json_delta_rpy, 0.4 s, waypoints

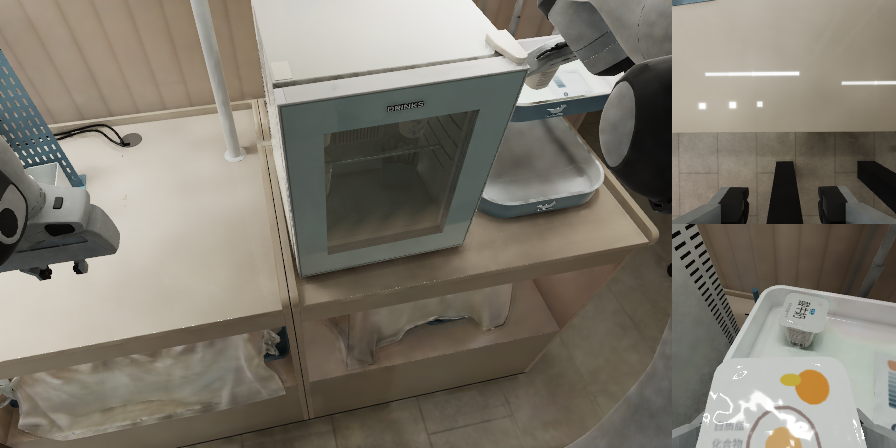R 696 -564 331, 56 17 -81, 28 -96 -1, 54. L 449 334 251, 0 0 -100, 0 -100 0, 39. Camera -3 0 833, 61 -13 -78, -20 -98 0

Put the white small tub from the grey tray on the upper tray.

{"right": {"position": {"x": 36.0, "y": 1.5, "z": -33.1}, "rotation": {"roll": 1.0, "pitch": -0.9, "yaw": 0.1}, "grip": 0.64}, "left": {"position": {"x": 0.3, "y": -0.2, "z": 0.3}, "rotation": {"roll": 0.2, "pitch": 0.1, "yaw": 0.9}, "grip": 0.51}}
